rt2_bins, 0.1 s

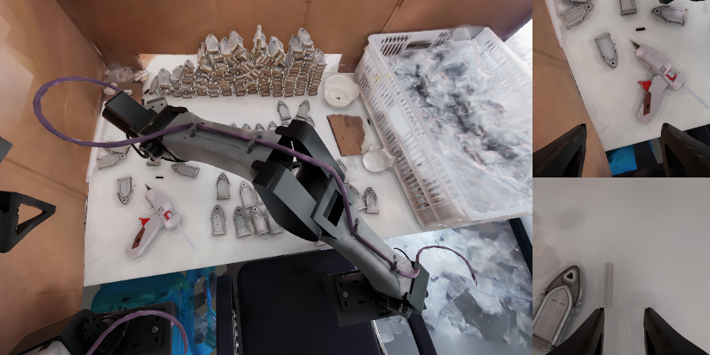R 424 172 54, 58 18 -79, 29 -96 0, 26. L 197 300 243, 40 -10 -91, -25 -97 0, 50. Camera 72 -1 548, 40 -12 -91, -15 -99 6

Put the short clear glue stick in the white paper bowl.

0 128 131 127 128 127 128 180 128 128 128 128 128 128 112
